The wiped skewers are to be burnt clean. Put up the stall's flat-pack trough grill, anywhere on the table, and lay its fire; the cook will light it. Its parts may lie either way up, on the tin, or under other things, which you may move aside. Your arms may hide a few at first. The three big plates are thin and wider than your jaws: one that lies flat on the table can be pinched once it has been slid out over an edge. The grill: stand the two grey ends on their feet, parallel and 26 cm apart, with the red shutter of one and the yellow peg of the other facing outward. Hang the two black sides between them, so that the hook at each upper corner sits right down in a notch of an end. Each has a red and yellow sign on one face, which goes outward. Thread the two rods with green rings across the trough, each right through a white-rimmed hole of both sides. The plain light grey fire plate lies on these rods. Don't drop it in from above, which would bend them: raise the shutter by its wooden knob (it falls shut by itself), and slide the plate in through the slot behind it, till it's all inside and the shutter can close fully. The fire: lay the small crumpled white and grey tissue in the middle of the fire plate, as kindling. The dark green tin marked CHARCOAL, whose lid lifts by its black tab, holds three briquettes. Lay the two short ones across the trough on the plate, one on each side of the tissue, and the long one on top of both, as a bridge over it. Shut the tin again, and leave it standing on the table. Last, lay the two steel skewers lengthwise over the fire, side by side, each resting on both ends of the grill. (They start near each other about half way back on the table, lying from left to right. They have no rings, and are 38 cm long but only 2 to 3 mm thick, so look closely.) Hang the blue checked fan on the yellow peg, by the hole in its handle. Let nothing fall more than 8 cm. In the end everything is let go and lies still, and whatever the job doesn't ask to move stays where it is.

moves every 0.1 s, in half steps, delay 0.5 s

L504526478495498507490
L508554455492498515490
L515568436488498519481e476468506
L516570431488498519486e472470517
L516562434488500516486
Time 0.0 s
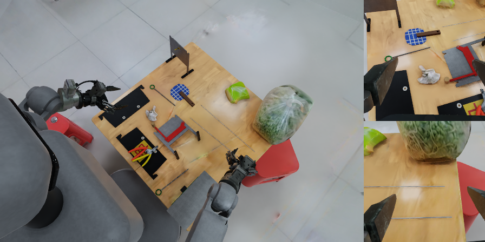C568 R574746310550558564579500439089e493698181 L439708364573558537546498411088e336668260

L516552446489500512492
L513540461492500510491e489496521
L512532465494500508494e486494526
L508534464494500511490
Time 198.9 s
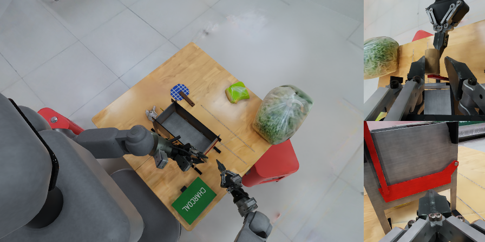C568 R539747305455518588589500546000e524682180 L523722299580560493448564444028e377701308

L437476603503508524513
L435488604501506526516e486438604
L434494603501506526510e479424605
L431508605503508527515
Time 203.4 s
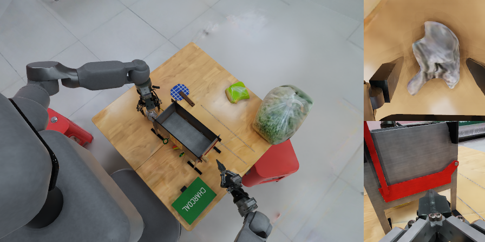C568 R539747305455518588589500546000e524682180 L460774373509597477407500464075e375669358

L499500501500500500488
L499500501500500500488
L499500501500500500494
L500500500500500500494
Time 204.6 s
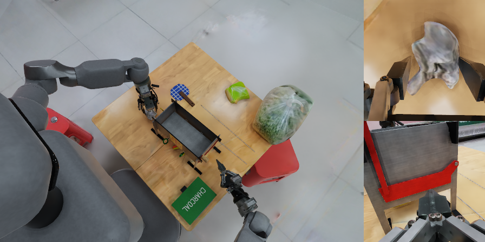C568 R539747305455518588589500546000e524682180 L459770373509597477407500464057e374667359

hold
hold
hold
hold
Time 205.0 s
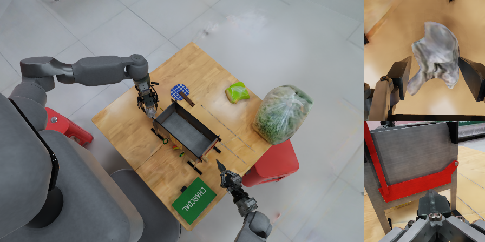C568 R539747305455518588589500546000e524682180 L459766373509597477407500464057e372664360

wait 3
R493480495498490491514 L506464495500502500500
R485460489492482483508 L510428491500506500500
R485434486491476475508 L520396490501508499500
R481424485492474473500 L523386490501510499500
R478422485490472471511 L525382489500512497500e501450526
R478424485490472471510 L525382489500510497500e504446529
R478428485492470473510 L518384490503510500500
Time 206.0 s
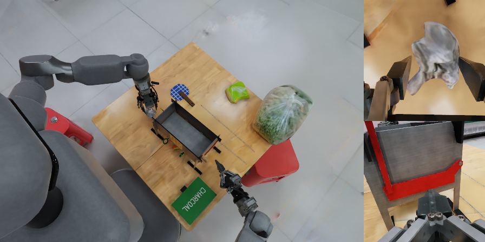C568 R538745304452521585587498550004e526680178 L460761372508597477406499465057e372662361

R478432485492470473505 L519384485503510500500
R479442486490472471511 L521384487503510497500
R479448486490472471510 L517384492504512499500
R479454486490472474510 L535406476503522500500e543396536
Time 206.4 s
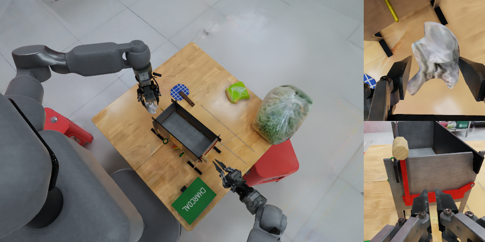C568 R534733300443538573575488565013e533670173 L464739369507597475404500471057e372655365

R479456486490472474505 L554424462503530500500
R479458486492472473511 L569460448503536500500
R479458486492472473509e533462522 L572488446501538501500e604466520
R479460486490472471510e536458525 L568512444501536501500e603478512
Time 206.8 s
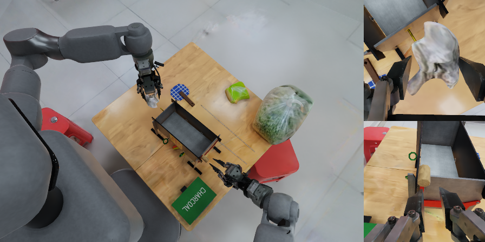C568 R530721297439555557557481580024e539661172 L468715365506597475403501477057e375642371

R482460484489472470506 L565522452503532500500
R478462485489470473510 L552524462501526501500
R477464489490470474508 L543520470501522501500
R478482490492472473511e530462540 L534522478501518501500e557476497
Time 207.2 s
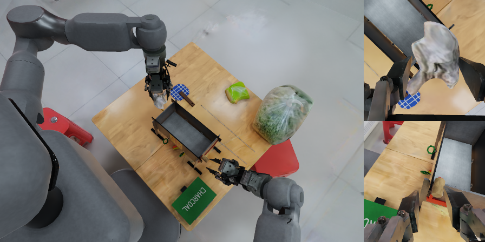C568 R526714293441570540537479591035e543657175 L479703355501597475400501499057e388628377

R478498488492472473507e536444537 L530522476499516501500e554468497
R480522481489470473509 L531538480501516501500
R481536482489470473506 L537558478501518501500
R475542482487470474506 L531560475501518501500
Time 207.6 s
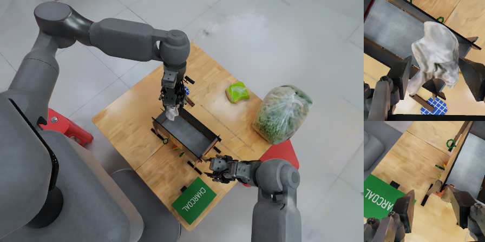C568 R522708289450584522514483598046e549651182 L492706345496597476402501521057e407626378

R474544480487472474500 L525552480500512500500e553488487
R477544480487472474500 L522548486500510500500e549480488
R476544479487470474500e519466569 L517548495503510503500
R477544480487470474500 L513570496501508501500
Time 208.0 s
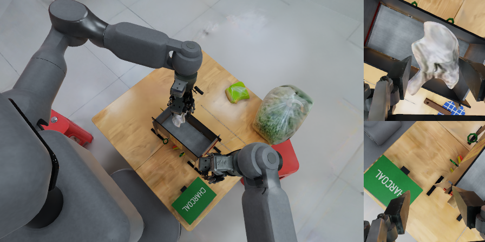C568 R519709286464593507492489599056e555644190 L499712340493597477406501534057e418623377

R478544479487470474500 L507594496
R477548478489472475500 L496600498e523538487
R478550479487472477500e500474599 L496592501e522536486
R480548481487476479500e496476595 L497568506
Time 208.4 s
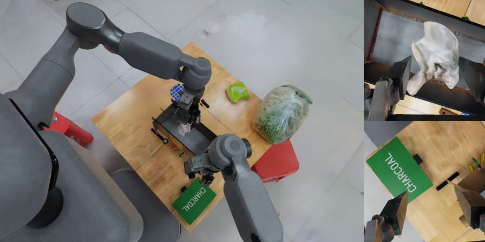C568 R515719283483598494473501596061e559640202 L504723335490597477410501543057e428624374

R489544485490478480500 L496550504
R491538487492484485500 L500534503
R489534488493488490500e488480565 L500528503
R488548487492484485500e478480590 L500516500
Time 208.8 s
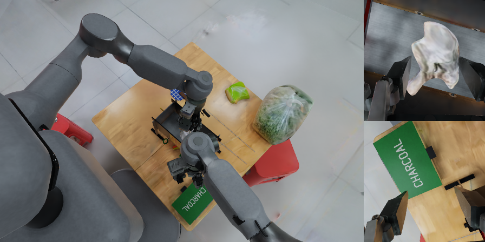C568 R511728279503599485456515589061e560636218 L506739334490597478411501545057e434630372

R494560484490476477500 L500506500
R487570479487474477500 L501502501500500500514
R481574476487476477500e433524620 L500504503500500500511
R483564481490478480500e430512611 L500502503500500500508
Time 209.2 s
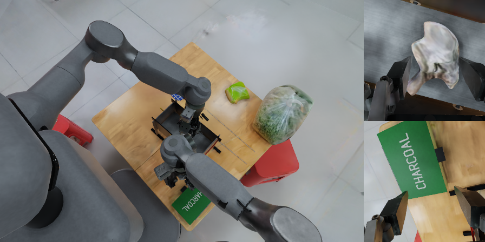C568 R508736277517596480448526581061e558635234 L506748334490597478411501545057e436635371

R492550485491480481500 L500502500
R496536490494488487500
R495526488493492493500e462510542
R497514494496496496500e479498527
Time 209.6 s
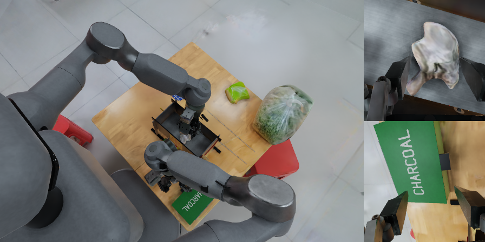C568 R506748275534591478442539571061e551636252 L506750334489597478411501545063e436635370

R504504502
R506500500
hold
hold
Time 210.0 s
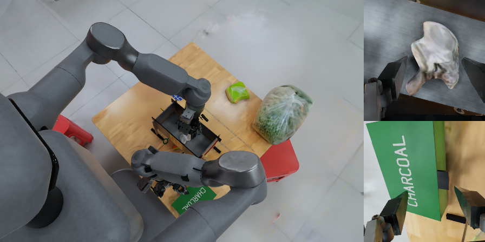C568 R504757272546586478439549562061e540640268 L505750334489597478411501545067e436636370

hold
hold
R509512498 L500470500
R516526494 L500440500
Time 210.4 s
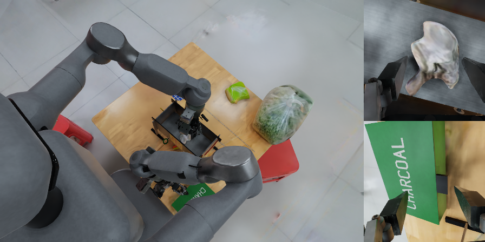C568 R503758272548585478439550561061e538639271 L505750334489597478411501545067e436636370

R516528491 L504436502
R513526488 L503436500
R513526491 L497430500
R515528489 L501422501
R509520492 L501444501
R503500492500500500489 L500452518506490500495e494450505
R499482496501500501489 L498448540510478502495e488442505
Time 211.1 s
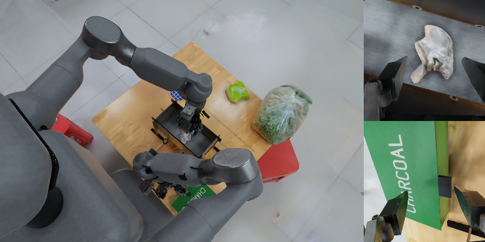C568 R506762272548585478439550561061e538641270 L506741334489597478411500545067e434631372

R499478499501500501491 L500452545511480501500
R499474501500502500490 L499462550511476501492
R497468503500502500492 L497468556513470502493
R499476501501500501494 L498476542510478502494e493460501
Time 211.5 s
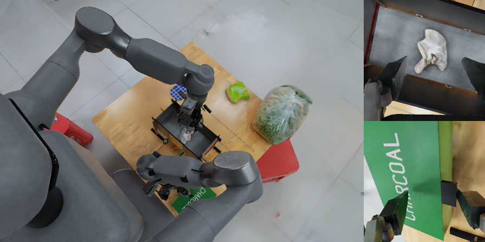C568 R509766270548585478439550561060e539642268 L506728335489597478410500544067e432624373

R500464500501500501487 L499488544510476502491e499462499
R500446497503500503488e513446499 L500494562515468502493
R508434490503500503484e517430495 L500496575515464502489
R516434488503500503490 L500496575515462502492
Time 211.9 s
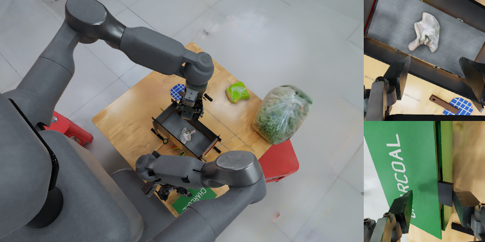C568 R508762270547585478439550561047e540640268 L506720344492598484404497528059e430616374

R522442480501500501490 L501516569515464502488
R525448477503500503494 L501534564514468501492
R516464482e512444486 L496534541508478500495
R522468480e509440486 L495542534507482502500e513508496
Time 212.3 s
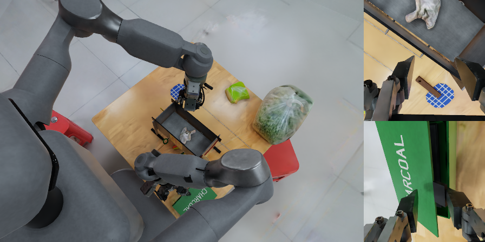C568 R508754270546586479438548562034e543633267 L506717354493599491400494508049e429610374

R533464473503498500500 L500554535507482502500e520518495
R527474476 L494544527506486503500
R529478469 L493536522504488502500
R536476462501500501500e515442460 L500534524506488500500
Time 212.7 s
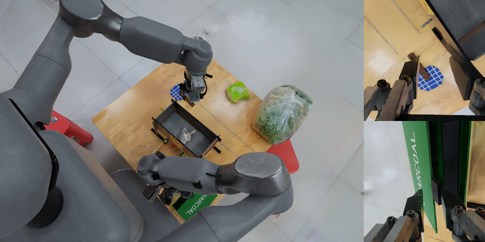C568 R512743266544588480437546563023e548621262 L507721367494600500402494484037e429611374

R538478458e512438460 L497550530507484502500
R537480464501500501500 L497558535507482502500
R531490469 L495554534507484502500
R530492468e507466466 L496546531506484503500
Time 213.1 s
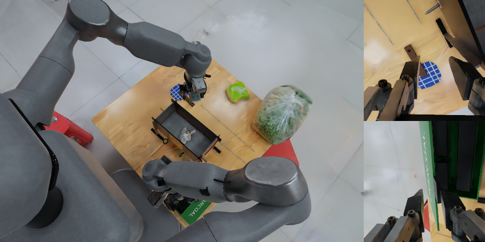C568 R517738261544588482436544563022e550611257 L507729373493600503404494473037e432615373

R529498469501502501504e504470472 L497548530507484502500
R530500470 L498556534507482502500
R529504469 L496554531507482502500
R527506470 L497546530507484502500
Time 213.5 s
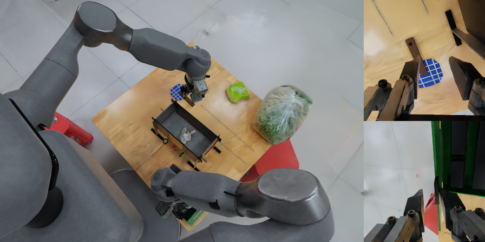C568 R523734255542589483435543563022e553603249 L507739378493599507407496463037e434620372

R517504480 L497550532507484502500
R505502490 L497552532507482502500e514552485
Re505502488 L493542525504486502500e508544488
Re505502485 L498534518503488500500
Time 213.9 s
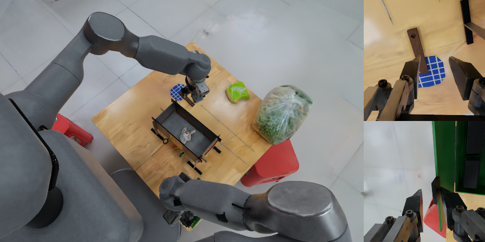C568 R529734250542590484436541564025e555598243 L507748384491599511412497452037e438627371

R496500498 L502528520503488500500
L501526516503490500500
L498520515503492500500
L498516510503494500500
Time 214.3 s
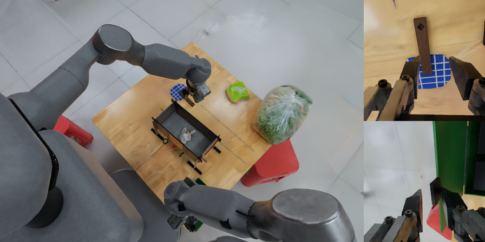C568 R532735246542589484436542564026e555597239 L507758390488598515418499443037e441635368

L500512506
L501510504500496500500
L500510506500496500500
L498510507503496500500
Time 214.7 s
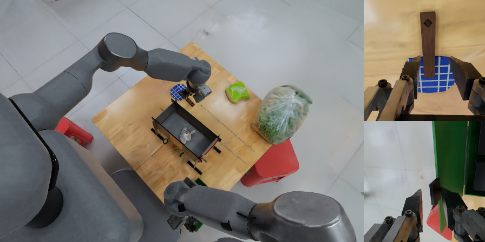C568 R532735246542589484436542564026e556597238 L507764394487598516422500438037e443640365

L500510506503496500500
L500510506500496500500
L498506504
L497502503
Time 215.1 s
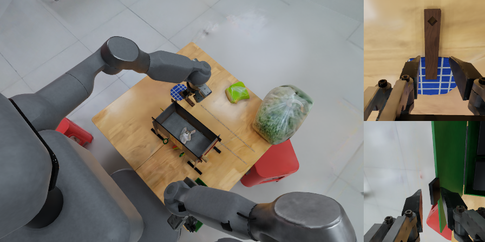C568 R532735246542589484436542564026e556597238 L507766395487598517423500436037e445642364

hold
hold
L499510499
L500518500
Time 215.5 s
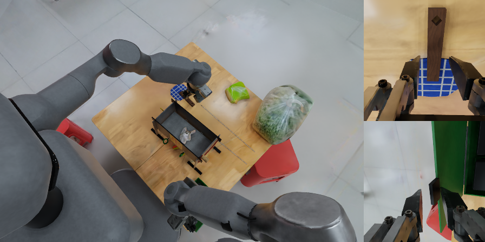C568 R532735246542589484436542564026e556598238 L507768396486598517425501434037e446644363

L500522500
L500512500
L499508501
L501510501
L500514500
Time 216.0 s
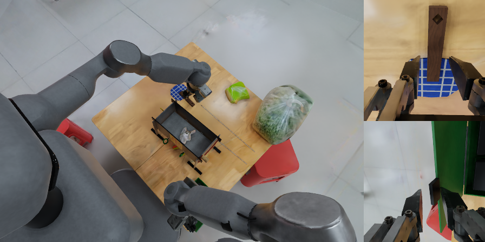C568 R532735246542589484436542564026e556598238 L507769397486598517425501434037e446645362

L500514500
L500512500
L500506500
L500502500500500500463
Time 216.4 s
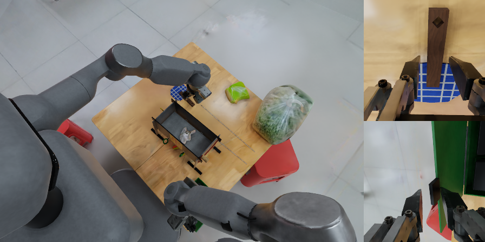C568 R532735246542589484436542564026e556598238 L507772397486598517425501434037e447647361

L501500501500500500463
L501500501500500500474
L501500499500500500481
L499500499500500500481
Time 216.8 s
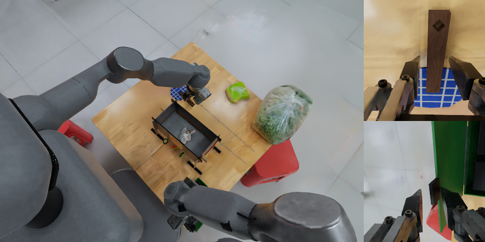C568 R532735246542589484436542564026e556598238 L507774396486598517425501434037e447649360

L499500499500500500481
hold
hold
hold
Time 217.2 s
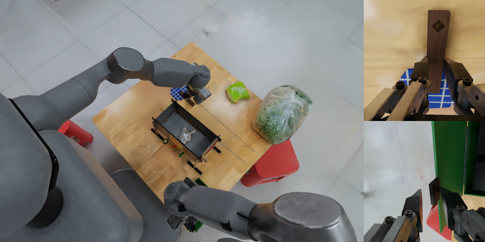C568 R532735246542589484436542564026e556598238 L507774397486598517425501434020e448649360

hold
R490478504 L497464497499500499490
R480456507 L493428495496500496490
R482452519503498503500 L485404486485500484490
R487458525503498506500 L475404469474500475490
R496470528502502509507 L465406464472500472490
R500480535504504510507 L471406459472500472490
R505488536505504509508e496474474 L471404456472500472490e366476524
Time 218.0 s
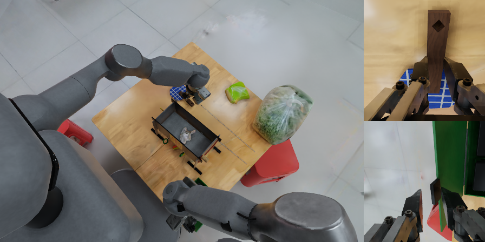C568 R530732246541589483436542564026e556596237 L506770396486598516426501433020e443646363

R505492536505504509505e497480481 L468404462472500472490e366486513
R507510529502504509507 L467406463470500470490
R507526529502502509505 L464408463472500472490
R503536521501502507506 L463424468473498473490
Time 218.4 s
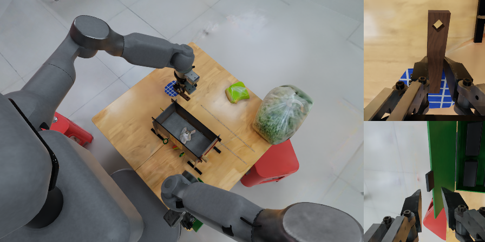C568 R527725249536592483433538564029e555590233 L499752392503600499427501431020e420633375

R502536520501504507500 L468440470476498473490
R499536520501502507500 L467470476478498479490
R500534521501502507500 L471490477481500482490
R500544518500502506500 L480502483485500486490
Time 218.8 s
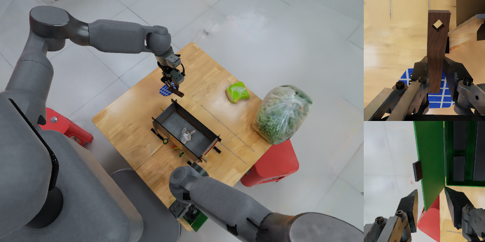C568 R527726255529594484432532566037e555588229 L491733384523595479428501430020e394629378

R502554520500502506500 L481508490489498491490
R499576517498502507500 L482510489489498488490
R501592516500502506500 L477514489487498485490e471522486
R501586510500502506500e506570524 L476516492486498488490e475522487
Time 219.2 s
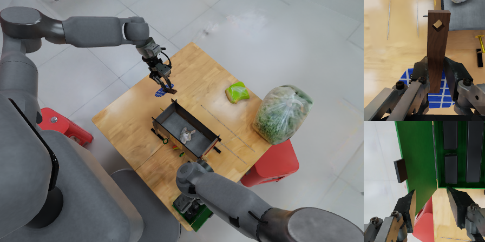C568 R527733259524596484431528567041e556593231 L485723379539584464430502429020e378628375

R501572504e503560516 L481514493489498491490
R501550504 L481512490488498489490
R500536506500500503500 L477514489485498486490
R500518506 L474516492486498488490
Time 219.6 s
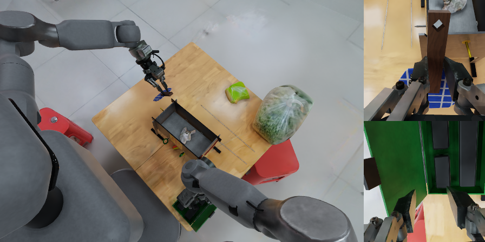C568 R527745263519597485431525568041e557601236 L482724375547576456430502429020e372630373

R503506503 L476516495489498491490
L476532492488498489490
L472548487485498486490
L471566486485498489490
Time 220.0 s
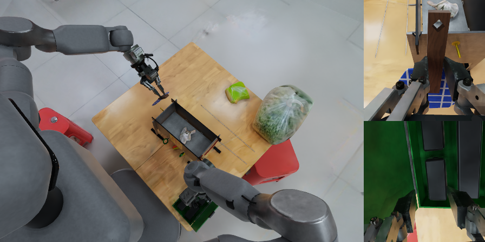C568 R527757264517597484431523568041e558612239 L479725372553569450430502428020e369633371

L474572489488498492490
L481558493490498495490e513552491
L483544496494498497490e508546488
L496518504
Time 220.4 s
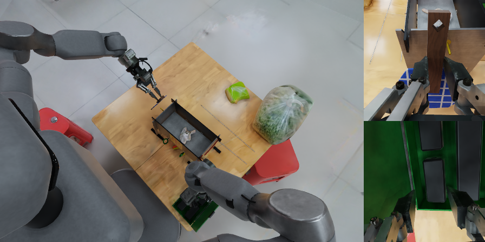C568 R527759265516597484431523568041e558613240 L474729370561556444431502427020e367637370

L497508503
hold
hold
hold
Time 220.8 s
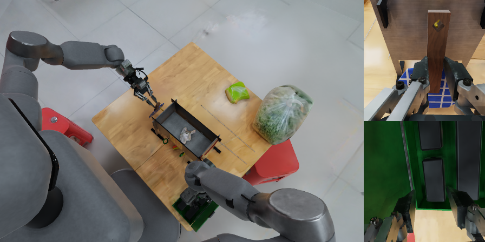C568 R527759265516597484431523568041e558613240 L470740367564547440432500427020e370645369

hold
L504502496497500500490
L509502492
L510504491497498500490
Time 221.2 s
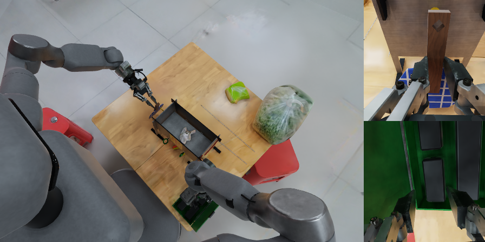C568 R527759265516597484431523568041e558613240 L470742367565547440433500426020e370647368

L510504491
L512506486
L512506484e495516491
L511506485499500499490e496522490
L512504486496500496490
L512504486495500494490
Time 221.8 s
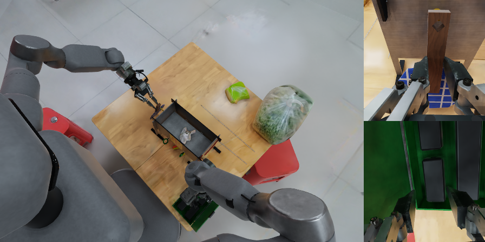C568 R527759265516597484431523568041e558613240 L471742366566546440433499426020e371648368

L510504491493500493490
L509506492493500493490
L510508493495500494490e508534488
L504506496e501526486
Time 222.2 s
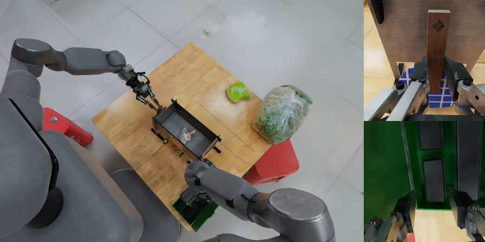C568 R527759265516597484431523568041e558613240 L473743364567544440433499426020e371651367

L506504497496498496490
L507504496495498494490
L507506493493500495490
L504506496494500497490
